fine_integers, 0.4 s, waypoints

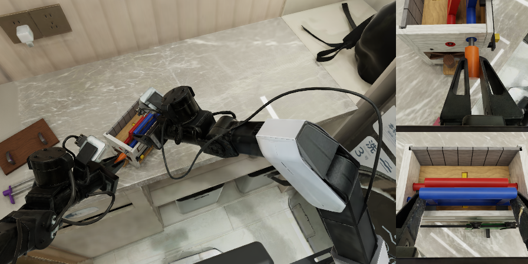R 463 18 123, 66 55 -52, 64 -77 1, 87. L 398 111 96, 55 -62 -56, -76 -64 -5, 14. Camera 81 10 675, 49 -16 -85, -31 -95 0
46272,1770,12304,-23304,-8517,-13192,8719,39755,11122,9650,22475,-10815,12303,1375

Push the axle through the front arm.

46271,1774,12297,-23302,-8528,-13194,4614,40309,10420,9678,22519,-10862,12275,0
